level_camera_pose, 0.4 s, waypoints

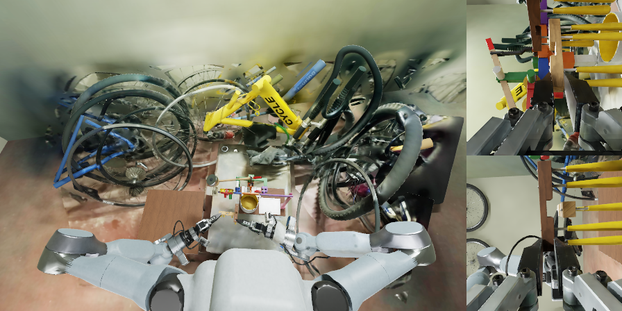R 9 969 175, -95 0 32, 1 100 1, 12. L -72 990 206, 82 -1 57, 1 100 0, 12. Camera 1187, -1 89 46, 100 1 0
R502742294405500532501600501012 L482747301582499557501600500012

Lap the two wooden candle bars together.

R496742294405500531500600501000 L482748301582499557501600500000
